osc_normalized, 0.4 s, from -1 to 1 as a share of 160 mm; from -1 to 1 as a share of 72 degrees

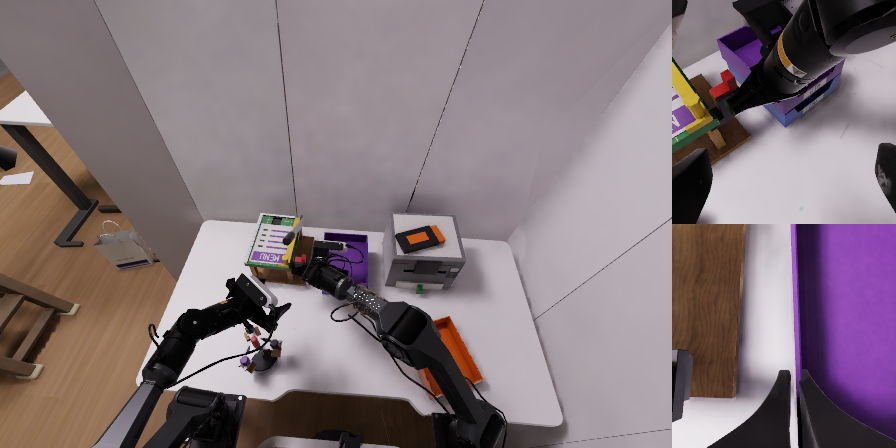R 400 84 90, 50 3 -87, 2 -100 -2, 3. L 238 179 249, 65 -53 -55, -64 -77 0, 90. Camera -99 12 972, 62 4 -79, 8 -100 2

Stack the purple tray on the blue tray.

[-0.004, -0.002, -0.009, 0.001, 0.001, -0.004, 0.69, 0.000, 0.000, 0.000, 0.000, 0.000, 0.000, -0.80]
